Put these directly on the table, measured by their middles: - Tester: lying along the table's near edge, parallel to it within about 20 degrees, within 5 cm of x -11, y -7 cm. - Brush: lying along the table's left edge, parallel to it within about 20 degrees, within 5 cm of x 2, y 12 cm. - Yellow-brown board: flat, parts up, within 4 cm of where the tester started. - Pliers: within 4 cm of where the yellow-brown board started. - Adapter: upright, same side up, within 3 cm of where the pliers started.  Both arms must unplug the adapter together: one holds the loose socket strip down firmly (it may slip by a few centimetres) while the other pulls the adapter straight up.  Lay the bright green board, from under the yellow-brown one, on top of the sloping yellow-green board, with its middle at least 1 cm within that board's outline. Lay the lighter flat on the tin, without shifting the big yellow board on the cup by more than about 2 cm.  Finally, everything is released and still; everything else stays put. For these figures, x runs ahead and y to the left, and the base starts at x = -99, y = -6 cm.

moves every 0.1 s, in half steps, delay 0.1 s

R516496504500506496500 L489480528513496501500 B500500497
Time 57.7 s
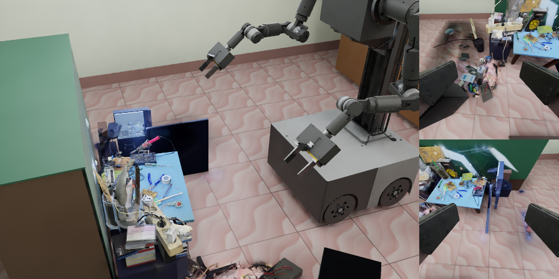C533 R486728749430567474466501594086e600687800 L574738567431566470462502593086e690690612 E500550

R532496511502512490500 L474454548523492501500
R550496514502518484500e507500505 L460434572533488503500
R563492519501522481500e507500505 L454422591542484504500
R572490525503526477500 L452418597544484503500
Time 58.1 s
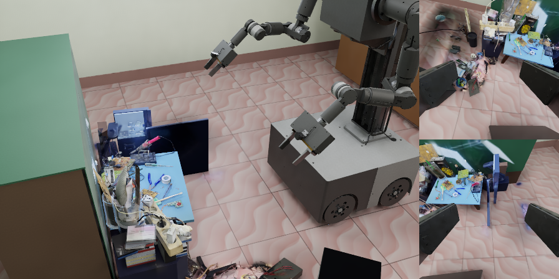C533 R494726751434573481477504597086e601688798 L568730581433571480456483588086e682690617 E500550

R581488524502530475500 L451416599544484503500e423486508
R582488522502530475500 L451416599544484503500e428484497
R583490525502530475500 L452418597542486502500
R582486522502530475500 L449414598544486503500
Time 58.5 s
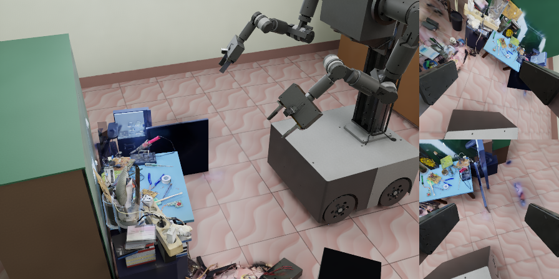C533 R511724757447584495500506600086e604688792 L559713603434575497446455571086e667687622 E500550

R582486522502530475500e493496480 L450414601544486503500e430470523
R572488519500526478500e488496493 L451416599544484503500e442472505
R559490520503520482500 L452418597544484503500
R544492514502516486500 L458430582538486502500
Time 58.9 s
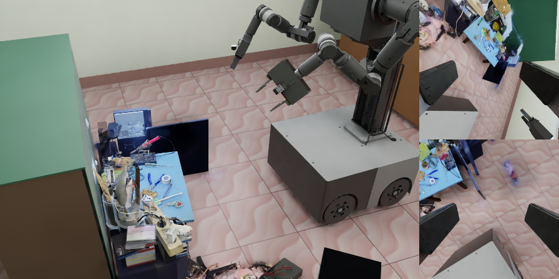C533 R527721761462592505522503598086e603687787 L548695626432572515439433543086e653681628 E500550

R535494510500512489500 L467440566529490503500e468484478
R525496508500508494500e489498511 L476458542518494503500e479490472
R517498507502506496500e485498520 L484474524512496503500
R509500506 L491486507506498500500
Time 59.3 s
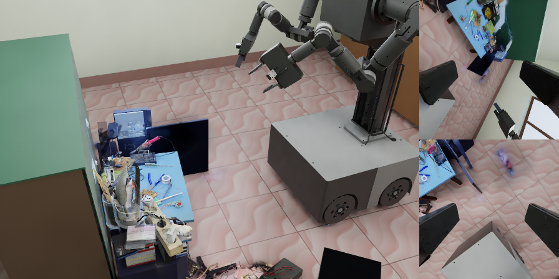C533 R533720762469595508530502596086e602687786 L543685640431567525438426526086e646678626 E500550

L497494497e497498486
L498496495e500502485
L496496494
L498496495
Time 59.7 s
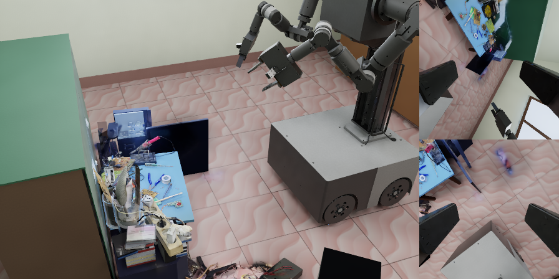C533 R534720763470595509530501595086e601687787 L542684641431567526437426523086e645677625 E500550

L498496495
L497498497
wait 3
B505499503
B510498505
B514497507
B518496508
B519495509
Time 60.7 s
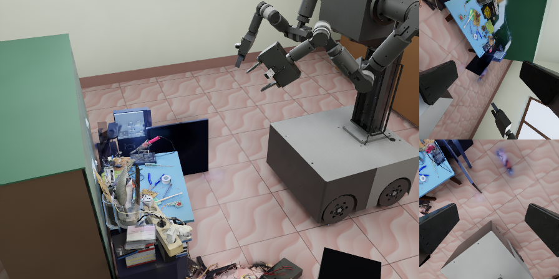C533 R532720762470595509530501595086e599687786 L540684639430567526437426523086e644677624 E500550

B519495510
B519495510
B519495510
B518495510
